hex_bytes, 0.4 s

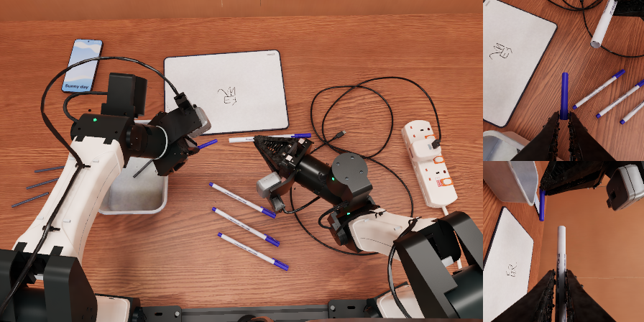R 35 730 314, -82 5 57, 0 -100 9, 8. L -96 748 311, 57 79 23, 43 -5 -90, 7. Camera 905, 0 93 35, 100 0 0

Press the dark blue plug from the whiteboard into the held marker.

7FC80F80D7FE7EB7FBFAF81B85F7C38037E67D1FEB
